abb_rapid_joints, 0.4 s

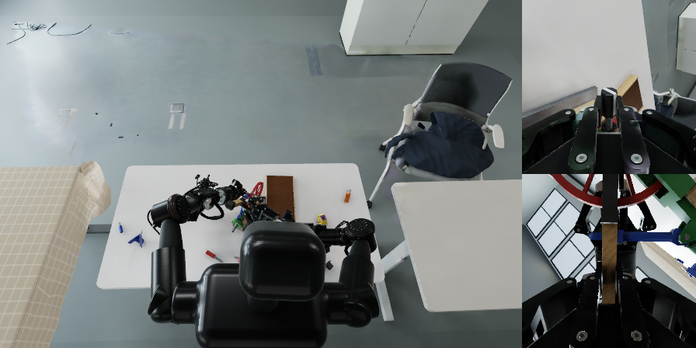R joints 61 -14 -9 85 32 0 31, 419 75 197, 60 78 -18, -65 34 -68, 17. L joints -88 10 50 -59 -48 -14 -6, 526 88 93, 53 -49 -69, 64 -29 71, 19. Camera -134 13 1267, 54 -1 -84, 1 -100 2
T_ROB_R: MoveAbsJ [61.4,-14.0,-9.3,85.3,32.1,0.4,30.7], vmax, fine, tool0;
T_ROB_R: g_MoveTo 16.9;
T_ROB_L: MoveAbsJ [-88.4,10.4,50.4,-58.7,-47.9,-13.6,-5.8], vmax, fine, tool0;
T_ROB_L: g_MoveTo 18.7;

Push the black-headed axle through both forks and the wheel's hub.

T_ROB_R: MoveAbsJ [57.1,-15.0,-5.1,87.7,28.6,-3.3,30.7], vmax, fine, tool0;
T_ROB_R: g_MoveTo 0.0;
T_ROB_L: MoveAbsJ [-88.5,10.2,50.1,-58.9,-48.0,-13.8,-5.9], vmax, fine, tool0;
T_ROB_L: g_MoveTo 0.0;
